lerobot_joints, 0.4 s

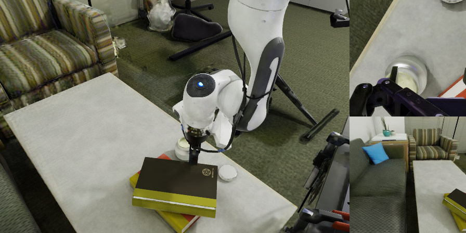R joints -9 71 -3 -97 -79 172 40, 539 -78 75, 12 -22 -97, -43 87 -25, 89. Camera 236 446 756, 45 -60 -66, -80 -60 0
{"j1.pos": -9.3, "j2.pos": 71.0, "j3.pos": -2.5, "j4.pos": -96.9, "j5.pos": -78.5, "j6.pos": 172.0, "j7.pos": 40.0, "grip.pos": 100}

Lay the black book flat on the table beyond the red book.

{"j1.pos": -2.0, "j2.pos": 66.5, "j3.pos": -5.0, "j4.pos": -106.6, "j5.pos": -79.0, "j6.pos": 171.7, "j7.pos": 60.5, "grip.pos": 100}
